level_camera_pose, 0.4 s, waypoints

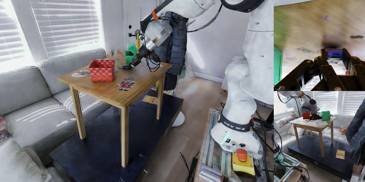R -41 348 896, -67 74 -3, 5 0 -100, 32. Camera 366, 0 52 85, 100 -1 0
R490587474433574497505500400032

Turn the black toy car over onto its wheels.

R491577473434575496505499400000
